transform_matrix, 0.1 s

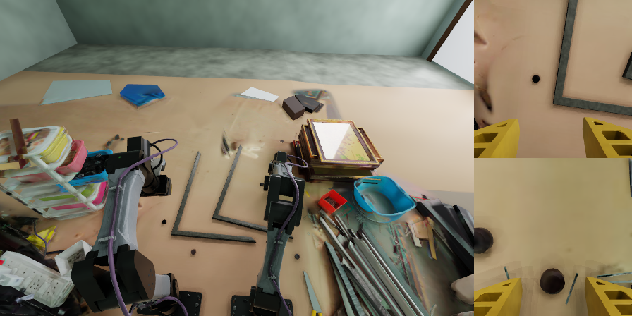R 479 -216 20, 30 -2 -95, -6 -100 0, 42. L 280 223 239, 33 5 -94, 14 -99 -1, 41. Camera -101 -66 813, 70 4 -71, 6 -100 1
right matrix: 0.952 -0.063 0.300 0.479 -0.059 -0.998 -0.023 -0.216 0.301 0.004 -0.954 0.020; gripper: 0.042
left matrix: 0.935 0.140 0.326 0.280 0.131 -0.990 0.051 0.223 0.330 -0.005 -0.944 0.239; gripper: 0.041

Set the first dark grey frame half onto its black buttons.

right matrix: 0.962 -0.085 0.259 0.470 -0.082 -0.996 -0.024 -0.182 0.260 0.002 -0.966 0.059
left gripper: 0.042
